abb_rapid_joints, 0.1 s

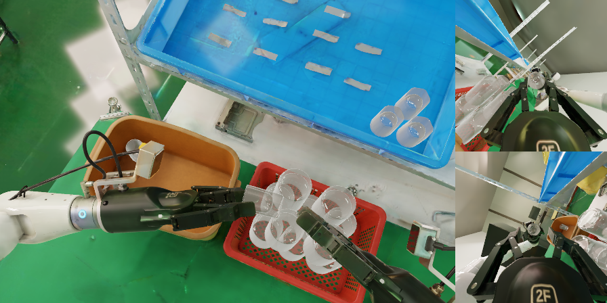R joints 67 -36 -68 56 4 -77 29, 410 -66 320, 35 93 8, 39 -7 -92, 70. L joints -60 46 64 -49 -6 81 -3, 402 15 313, 34 -91 25, -66 -5 75, 40. Camera 248 -7 886, 36 13 -92, 35 -94 0
T_ROB_R: MoveAbsJ [67.3,-35.6,-68.0,56.1,3.7,-77.1,28.5], vmax, fine, tool0;
T_ROB_R: g_MoveTo 70.1;
T_ROB_L: MoveAbsJ [-60.3,45.9,63.6,-48.8,-5.5,81.3,-3.0], vmax, fine, tool0;
T_ROB_L: g_MoveTo 40.1;

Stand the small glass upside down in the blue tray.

T_ROB_R: MoveAbsJ [64.8,-37.0,-66.9,55.2,6.0,-78.2,27.1], vmax, fine, tool0;
T_ROB_R: g_MoveTo 69.8;
T_ROB_L: MoveAbsJ [-59.5,48.6,62.9,-45.6,-6.5,84.6,-2.4], vmax, fine, tool0;
T_ROB_L: g_MoveTo 0.0;
